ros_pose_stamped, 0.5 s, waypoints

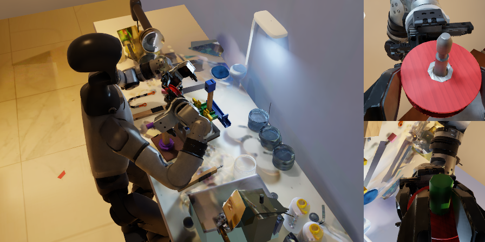R 187 -5 237, -4 90 -44, -53 35 77, 17. L 208 16 242, -23 -90 37, -55 43 72, 55. Camera -43 -771 1028, 22 63 -75, 94 -33 0
right_pose: {position: {x: 0.1867, y: -0.0045, z: 0.2365}, orientation: {x: -0.245, y: 0.813, z: 0.513, w: 0.129}}
right_gripper: {position: 0.0167}
left_pose: {position: {x: 0.2079, y: 0.0162, z: 0.2418}, orientation: {x: 0.502, y: -0.256, z: 0.182, w: 0.806}}
left_gripper: {position: 0.0551}

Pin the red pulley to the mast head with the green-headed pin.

right_pose: {position: {x: 0.1871, y: -0.0046, z: 0.2365}, orientation: {x: -0.245, y: 0.814, z: 0.511, w: 0.129}}
right_gripper: {position: 0.0000}
left_pose: {position: {x: 0.2078, y: 0.0165, z: 0.2422}, orientation: {x: 0.502, y: -0.259, z: 0.183, w: 0.805}}
left_gripper: {position: 0.0721}
